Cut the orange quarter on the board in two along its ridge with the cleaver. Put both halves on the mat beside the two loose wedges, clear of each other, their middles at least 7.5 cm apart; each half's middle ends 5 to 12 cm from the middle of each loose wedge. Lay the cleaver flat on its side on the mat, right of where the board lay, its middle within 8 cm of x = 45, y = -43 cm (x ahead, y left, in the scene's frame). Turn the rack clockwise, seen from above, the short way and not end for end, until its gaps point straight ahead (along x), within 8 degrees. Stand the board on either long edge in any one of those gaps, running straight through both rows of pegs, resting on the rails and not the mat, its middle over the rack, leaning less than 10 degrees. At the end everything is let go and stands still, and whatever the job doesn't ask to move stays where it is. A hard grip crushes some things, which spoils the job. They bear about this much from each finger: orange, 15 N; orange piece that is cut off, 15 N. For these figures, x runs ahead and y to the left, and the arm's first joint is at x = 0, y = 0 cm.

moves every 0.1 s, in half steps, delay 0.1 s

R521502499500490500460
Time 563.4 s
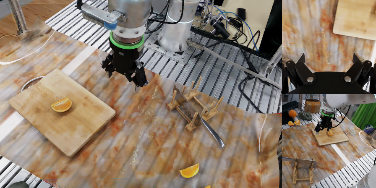C552 R499651374499600501588501453095e546501474

R539504498499482497460
R581510496500464496460
R609514493500450496460
R632516491500442496472
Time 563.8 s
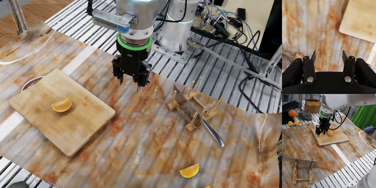C552 R507653374501600501595499468055e547501475

R640516495501442494476
R639518496501442494493
R638516494499440493500
R637516495499440493500
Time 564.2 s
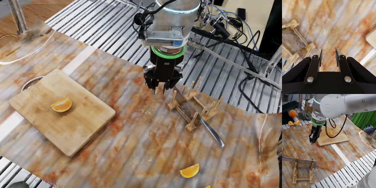C552 R532656373505600502600495509029e549501476

R635518495500442496500
R612524496500450496500
R592530500500458496500
R555536503501478498500
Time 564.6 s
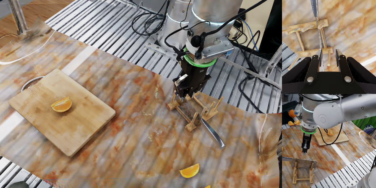C552 R554659371507600503589492545029e550501473

R535540506503492499500
R519528507
R509512505
R506502501
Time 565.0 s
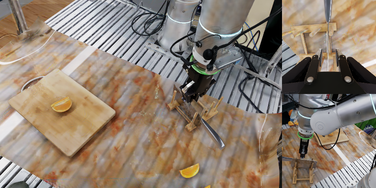C552 R559665372508600505586491550029e549502469

R505500498
R505500498
R505500498
R504500500
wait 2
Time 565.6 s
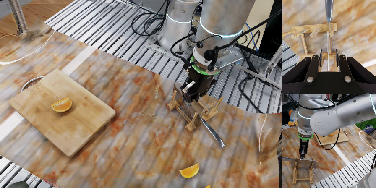C552 R560665372508600505586491550029e549502468

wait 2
R502520501
R504542500501502498500
R505558512
R503560515504502497500
R500536513504502497470
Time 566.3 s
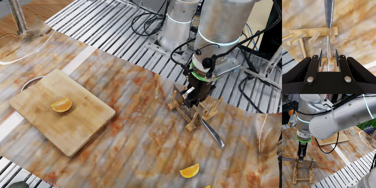C552 R561672371509600504586490550029e549503463

R497516510503502499470
R495502502502502501471
R496500500500500500490
R496500500500500500495
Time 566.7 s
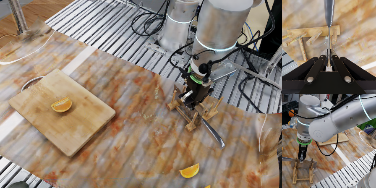C552 R562675372509599505586489549005e549503460

R496500500500502500495
R496500500500502500495
hold
hold
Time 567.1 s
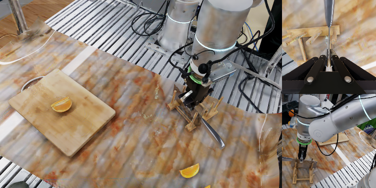C552 R561675372509599505587489549005e549503461

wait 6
R500478500
R500454500
R500416491
R500392482
R500378478
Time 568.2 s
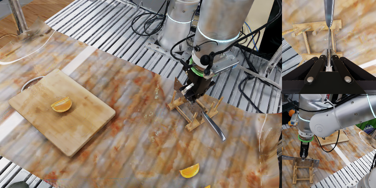C552 R561666375509599508587488548005e549502468

R498376477
R465404480495500502495
R434432480494500504495
R390468491495502506495
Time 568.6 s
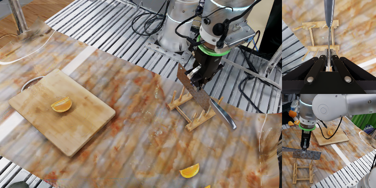C552 R558647373509599506586490550005e551500480

R364490498495504506495
R352500504495506506495
R349504511496506507495
R351504510496504507495
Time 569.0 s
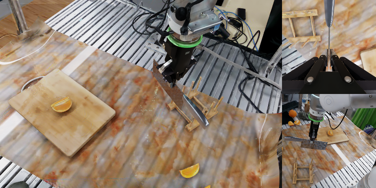C552 R534644373504600502586495551005e550500483

R352508508496504507495
R359512509498526504495
R362516511499546502495
R364518507499562502495
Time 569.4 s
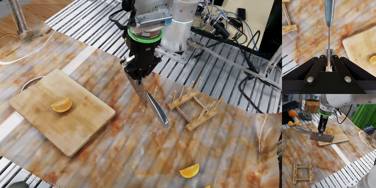C552 R507646374501600500591499542005e548500479

R366518504499570502495
R366520504500570500495
R364520503500570500495
R362520502499572502495
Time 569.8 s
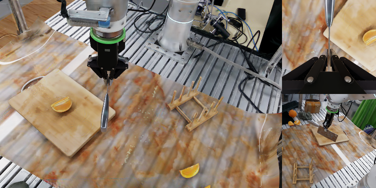C552 R483651375501600500600499494005e543502469

R362520502499572502495
R364522503500570500495
R361520504500570500495
R380520502501562503495
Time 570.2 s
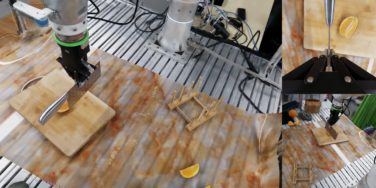C552 R460656376501600500584499446005e536506457

R401518501500552504495
R440526499499526502495
R464534500500508500495
R481524502
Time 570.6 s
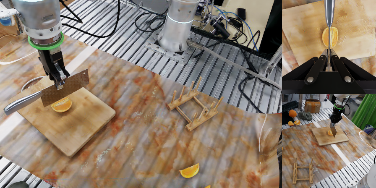C552 R445661376500600500565500424005e530511448

R490510502
R492498498
R492496498
R493496501
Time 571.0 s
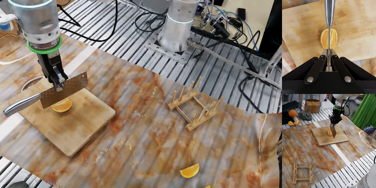C552 R444663376500600501565500424005e528512446

R496498500
hold
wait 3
R500510500
R498520499
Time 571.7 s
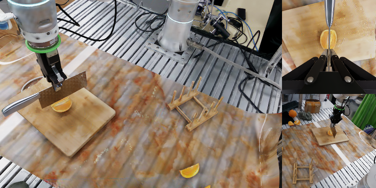C552 R443663376500600500565500424005e528513446

R501526503
R504528504
R505528503
R505528503
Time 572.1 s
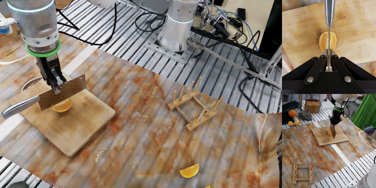C552 R442667376500600500565500424005e527514444

R505528503
R505528503
R505526503
R505526503
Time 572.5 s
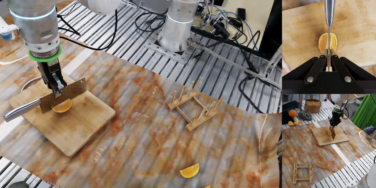C552 R442671376500600500565500424005e526515442

R507520504
R508514506
R505504503
hold
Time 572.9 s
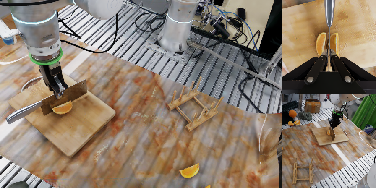C552 R442674376500600500565500424005e525516441

hold
hold
hold
R501478498
R501454498
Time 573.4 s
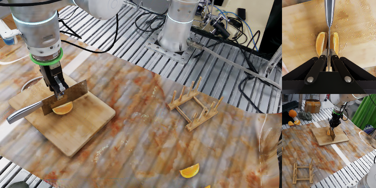C552 R443674377500600501565500424005e526516442

R495426497
R492412498
R479434532
R467462564
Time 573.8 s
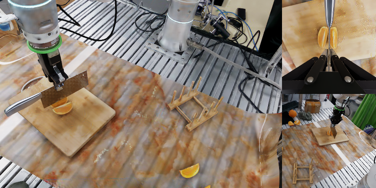C552 R443662378501600501565500424005e528512447

R459494612503502504495
R457510637508502506495
R462526646527502523495
R464538646544498538495
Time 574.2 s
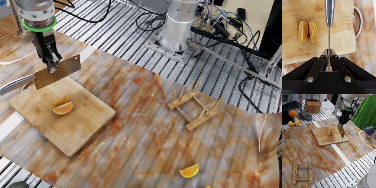C552 R433658397494600504565507424005e530509454

R488554633550492539495
R502566633552490535495
R491564650553494536495
R485562658555496537495
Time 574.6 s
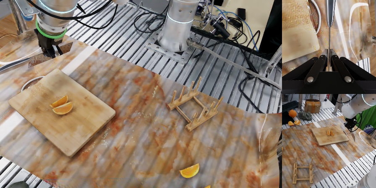C552 R424664420463587533557549435005e534509450

R487562641552496535495
R487560623548496533495
R492562586533496519495
R496566552517496506495
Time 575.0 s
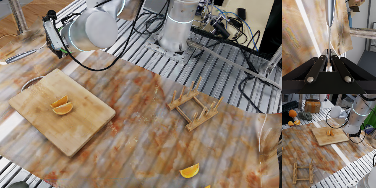C552 R419675444443561555542579455005e534518433

R495548522
R497534514
R495514511502502501540
R495504506502502501540
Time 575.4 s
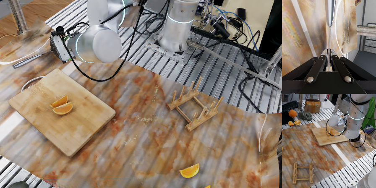C552 R419684448441558557541582460005e531525423

R495498502500502500540
R497498501502500501540e493498505
R497498501502500501540
R501500498500500500527
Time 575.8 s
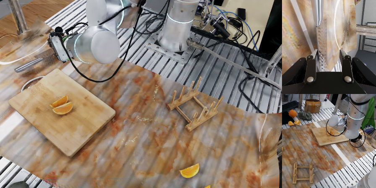C552 R419684448442557558541582460052e531526423

R498498499500500500514
hold
hold
hold
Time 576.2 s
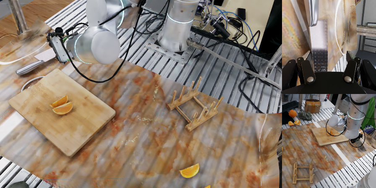C552 R419684448442557558541582460073e530526423

hold
hold
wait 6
R509482491
R519464480
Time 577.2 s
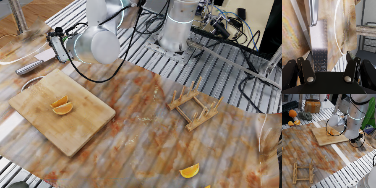C552 R419684449442557558541582460073e531524424

R535452444497488492522
R548450410496476482522
R549466386491462469521
R543484376490450459507
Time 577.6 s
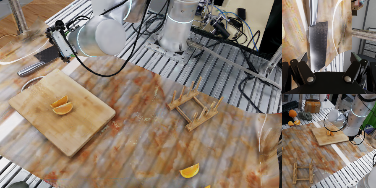C552 R424675439442563552553578465091e535516434

R541492379489448456500
R536490395489452456500
R534492389490452454500
R533490378489452456500
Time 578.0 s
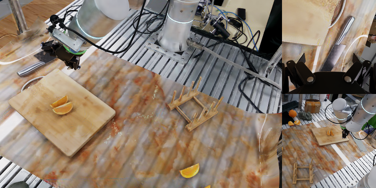C552 R432674416452583528584553489094e535509449

R532486366488452458500
R535484356488450458500
R532484353488448458500
R528482348486450457500
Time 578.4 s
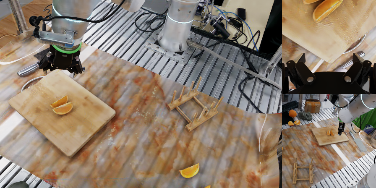C552 R440674397476596511595522522094e530509453

R516488367488458462500
R504492386489466470500
R500510420492482485500
R496526446495496497500
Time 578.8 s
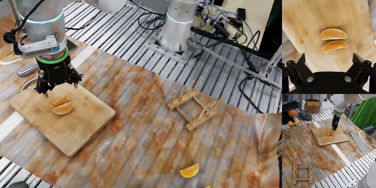C552 R444674377499600502588500548094e520514450

R506524476
R510516494
R507506495
R507502495
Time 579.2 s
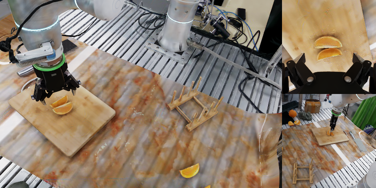C552 R444677373499600500587500549094e517517448

R507502495
R507502495
R507502495
R504502496
R503502499
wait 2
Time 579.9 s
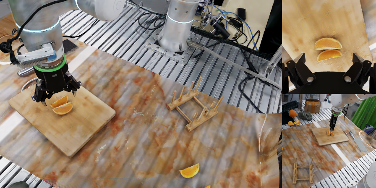C552 R444677373499600500587500549094e517517447

hold
R500514500
R500526500
R503544504
R504552506
R504548506
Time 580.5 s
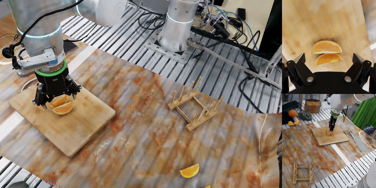C552 R444682372499600500587501549094e515519445

R503540508
R498522504501502498472
R498508504501502498472
R495500502500502500472
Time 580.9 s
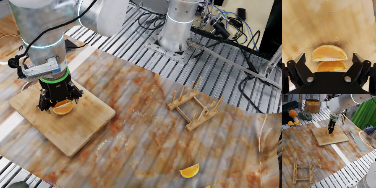C552 R445688372500600500587500549085e513522443

R493496501499502502489
R495498502
R496498503
hold
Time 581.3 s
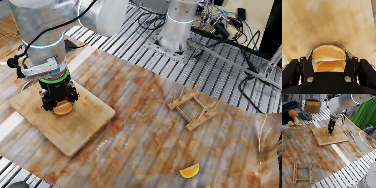C552 R445688372500600500587500548066e513521443

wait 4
R500474500
R500448500
R497432496
R496430491
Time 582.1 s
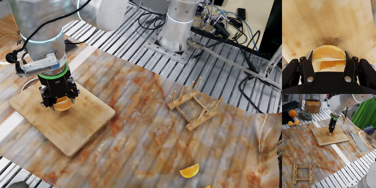C552 R445683373500600501587499548066e515519445

R494456495
R492480498
R493498505
R494502508
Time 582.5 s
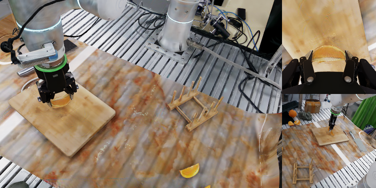C552 R445675371499600500587501549066e517517448

R494502508
R494502508
R496502507
hold
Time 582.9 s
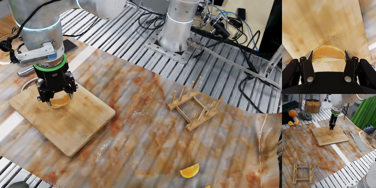C552 R445675372499600500587501548066e517517448

hold
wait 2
R519496485
R540494471
R579490441
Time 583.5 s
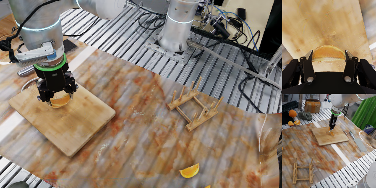C552 R445675372500600500588500547066e518516448

R611486415500494500500
R631488401498492499500
R633490402498494499500
R630494407
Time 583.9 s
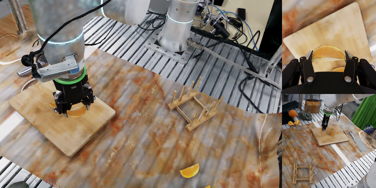C552 R464674358500600500589500546066e523515445

R628498406500496500500
R629500404
R629500404500498500500
R629500404
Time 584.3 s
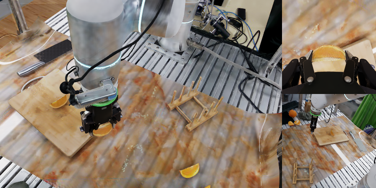C552 R486674342500600500590500544066e528516439

R629500400
R629500400499496502500
R631500401497498501500
R633498402
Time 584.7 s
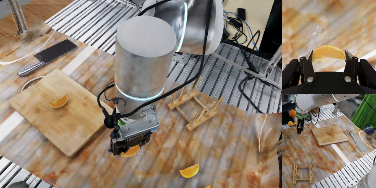C552 R509675326500600501591500542066e534520430

R630498402498498499500
R624504406e551536439
R616508409497498501500e551540439
R584532433
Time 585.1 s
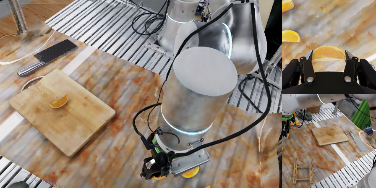C552 R532676310500600501591499541066e541526420

R556554452
R528570480
R514572494
R510554498
